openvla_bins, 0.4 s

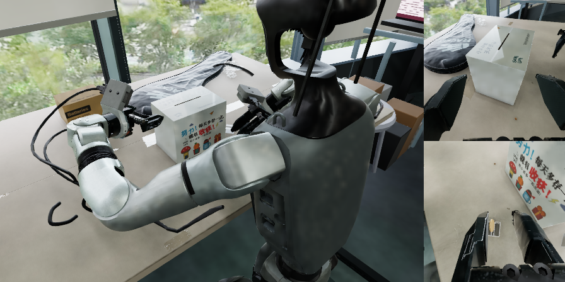R 65 -23 756, -75 62 21, -24 -57 79, 28. L -156 -65 688, 49 -29 82, 86 29 -41, 81. Camera 537, 0 -80 -60

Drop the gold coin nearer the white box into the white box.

134 151 138 125 137 138 91 128 128 128 128 128 128 254
